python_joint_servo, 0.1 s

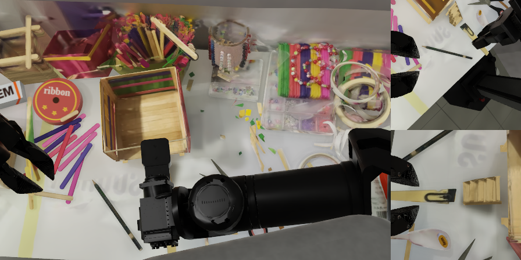R joints -56 -9 104 -98 -138 2 -78, 198 90 14, -3 -1 -100, 18 -98 0, 33. L joints -6 74 -26 -100 2 -27 -82, 262 316 132, -32 -38 -87, -76 64 0, 21. Camera 153 36 897, 28 2 -96, 6 -100 0
right.servo_j([-0.970, -0.164, 1.817, -1.717, -2.406, 0.032, -1.355])
right.gripper.move(0.033)
left.servo_j([-0.108, 1.288, -0.447, -1.740, 0.035, -0.477, -1.430])
left.gripper.move(0.021)

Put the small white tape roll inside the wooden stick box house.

right.servo_j([-0.980, -0.172, 1.800, -1.750, -2.420, 0.025, -1.383])
right.gripper.move(0.034)
left.gripper.move(0.022)
